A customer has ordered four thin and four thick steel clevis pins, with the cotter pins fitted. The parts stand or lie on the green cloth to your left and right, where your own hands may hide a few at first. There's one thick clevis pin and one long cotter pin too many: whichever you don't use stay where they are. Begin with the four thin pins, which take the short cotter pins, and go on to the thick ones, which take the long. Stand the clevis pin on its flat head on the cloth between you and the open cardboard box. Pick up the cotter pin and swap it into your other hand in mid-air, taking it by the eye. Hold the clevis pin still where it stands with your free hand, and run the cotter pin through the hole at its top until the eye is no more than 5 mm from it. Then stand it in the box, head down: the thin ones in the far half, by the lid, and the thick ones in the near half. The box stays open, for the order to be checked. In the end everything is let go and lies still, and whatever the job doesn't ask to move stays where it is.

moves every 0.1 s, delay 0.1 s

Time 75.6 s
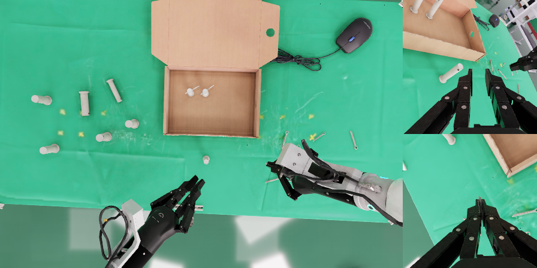C592 R535698224452587505553525581002e603587173 L496692216562536570569432475018e415613113

R467492498479539513499 L501501494496494497500
R467492497477538513499 L502500496
R460490498477537514499
R453489498477536516499e491518486
R453493497481528514499e488520489
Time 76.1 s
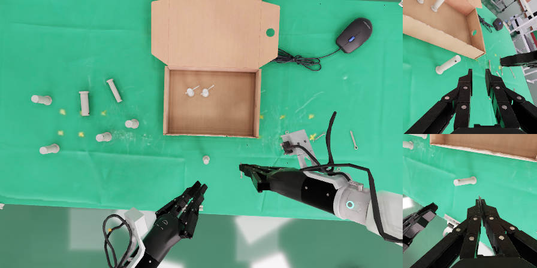C592 R517693223438577511578562508002e603592167 L497692214558537573567428483018e419612107

R455498496485520511499
R467502499491513506499
R479507501497508502499
R491505501500503500499
R496502499
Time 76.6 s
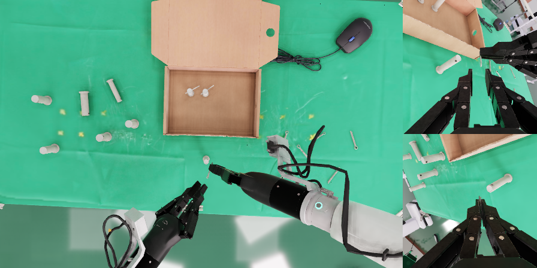C592 R501693223432572516567569473002e598599163 L497692213558537573567428483018e419612107

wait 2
R501499502
R501499502
hold
L503502504501501500494
L506503509502502500494
L508502510
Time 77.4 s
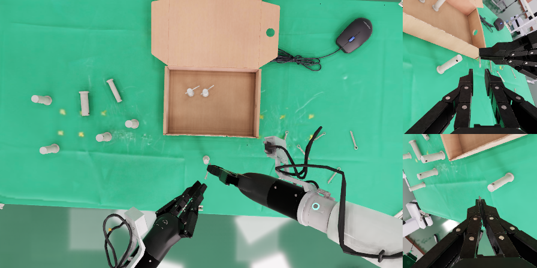C592 R500693223432572516567569473002e598599163 L497693214558537573567428483015e420613108

L508500509
L506500504501501500495
L504500502501501500495
L503500501500501500489
L502499500500501500492
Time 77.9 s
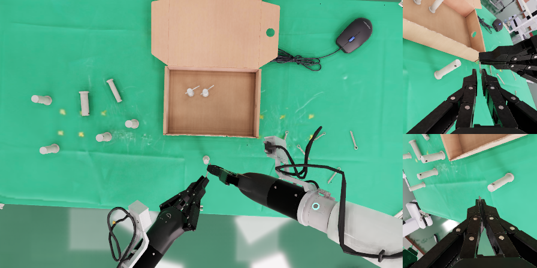C592 R500693223432572516567569473002e598599163 L499693217559536572567428481005e421615111

hold
hold
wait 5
R500500500500500500514
R500500500500500500511
R500500500500500500508
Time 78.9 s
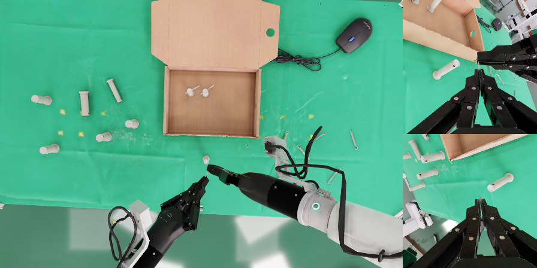C592 R500693223432572516567569473007e598599163 L499693217559536572567428481002e421615111

hold
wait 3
R505495498499499502500
R509490497499499503500
R516492499504495501500
R517496497510489499500
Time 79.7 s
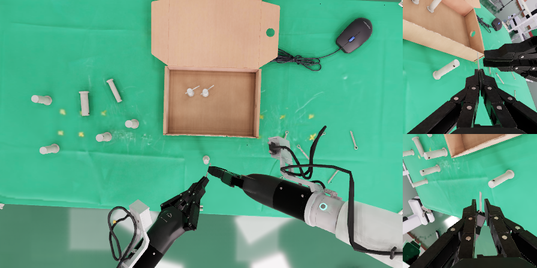C592 R502691222430570515566571476012e599599163 L499693217559536572567428481002e421614111

R513510497517483496500 L498502499503501504499
R508522498523478494500 L496503497506503508499
R501525497528474493500 L491506494508505512499
R496523499532471493500 L487508491510507516499
R494523499532471492523 L483511488514510521499
